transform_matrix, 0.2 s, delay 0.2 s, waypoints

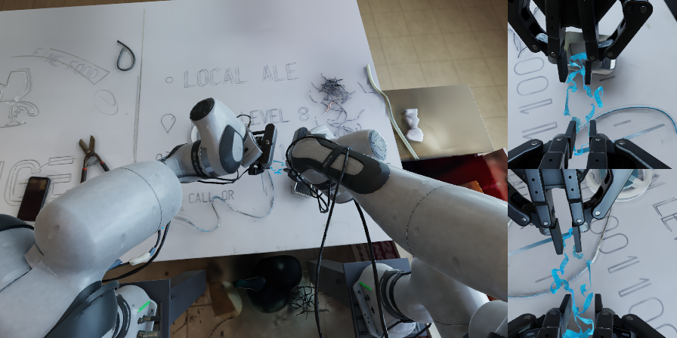R 416 -147 119, 18 43 -89, 92 -38 0, 30. L 427 -72 127, -13 -45 -88, -96 28 0, 19. Camera 169 -7 930, 29 -2 -96, -8 -100 0
right matrix: 0.336 0.924 0.180 0.416 0.819 -0.381 0.429 -0.147 0.465 0.003 -0.885 0.119; gripper: 0.030
left matrix: -0.246 -0.961 -0.130 0.427 -0.846 0.278 -0.455 -0.072 0.473 -0.002 -0.881 0.127; gripper: 0.019

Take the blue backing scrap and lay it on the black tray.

right matrix: 0.341 0.922 0.182 0.416 0.816 -0.387 0.429 -0.147 0.466 0.002 -0.885 0.119; gripper: 0.000
left matrix: -0.243 -0.961 -0.133 0.427 -0.846 0.277 -0.456 -0.073 0.475 0.001 -0.880 0.127; gripper: 0.000
